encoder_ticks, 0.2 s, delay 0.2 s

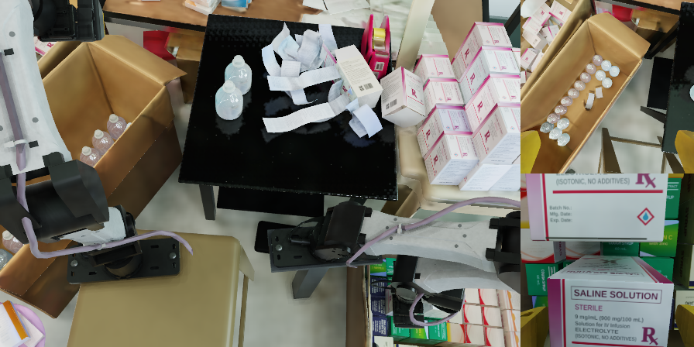R joints -114 149 25 50 -7 -14, -72 -402 -201, 0 -30 -95, -99 15 -5, 86. L joints 13 78 99 -83 6 12, 279 231 320, 48 1 -88, 0 -100 -1, 94. Camera -248 -9 895, 42 -7 -91, -9 -100 4
754,3744,2336,2614,1971,1893,86,2193,2931,3173,1101,2120,2180,94

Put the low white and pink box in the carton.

754,3739,2337,2601,1973,1893,87,2193,2931,3173,1101,2120,2180,94
